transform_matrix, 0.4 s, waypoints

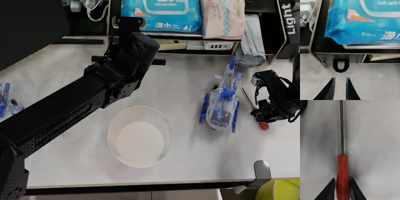R 353 -362 17, 2 23 -97, 27 -94 -22, 19. L 495 -8 137, 80 -4 -60, -6 -100 -2, 16. Camera -5 -2 849, 45 -6 -89, -4 -100 5
right matrix: 0.962 0.273 0.020 0.353 0.261 -0.937 0.232 -0.362 0.082 -0.218 -0.972 0.017; gripper: 0.019
left matrix: 0.597 -0.061 0.800 0.495 -0.050 -0.998 -0.039 -0.008 0.801 -0.017 -0.598 0.137; gripper: 0.016

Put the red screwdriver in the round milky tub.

right matrix: 0.963 0.269 0.019 0.354 0.258 -0.938 0.232 -0.362 0.080 -0.218 -0.973 0.022; gripper: 0.000
left matrix: 0.595 -0.061 0.802 0.497 -0.049 -0.998 -0.039 -0.003 0.802 -0.016 -0.597 0.138
